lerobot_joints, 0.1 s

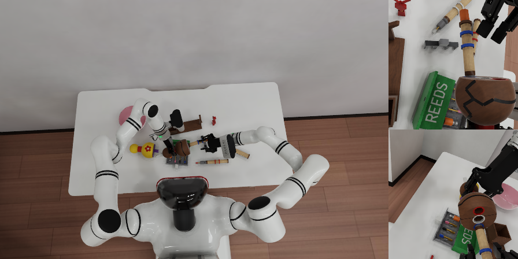R joints 31 71 -133 -84 -58 -48 74, 314 -88 180, 10 75 -66, 91 20 35, 33. L joints -70 -100 120 47 -86 -93 39, 297 54 156, -31 -21 -93, -93 -15 34, 30. Camera 42 -31 1300, 30 -2 -95, -6 -100 0
{"right_j1.pos": 30.6, "right_j2.pos": 71.3, "right_j3.pos": -132.7, "right_j4.pos": -84.4, "right_j5.pos": -57.7, "right_j6.pos": -48.0, "right_j7.pos": 73.5, "right_grip.pos": 54, "left_j1.pos": -70.4, "left_j2.pos": -100.4, "left_j3.pos": 119.8, "left_j4.pos": 47.3, "left_j5.pos": -85.5, "left_j6.pos": -92.7, "left_j7.pos": 39.4, "left_grip.pos": 48}

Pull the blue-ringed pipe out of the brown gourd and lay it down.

{"right_j1.pos": 32.4, "right_j2.pos": 72.1, "right_j3.pos": -132.7, "right_j4.pos": -82.8, "right_j5.pos": -58.0, "right_j6.pos": -48.8, "right_j7.pos": 72.7, "right_grip.pos": 55, "left_j1.pos": -70.4, "left_j2.pos": -100.4, "left_j3.pos": 119.8, "left_j4.pos": 47.3, "left_j5.pos": -85.5, "left_j6.pos": -92.7, "left_j7.pos": 39.4, "left_grip.pos": 0}
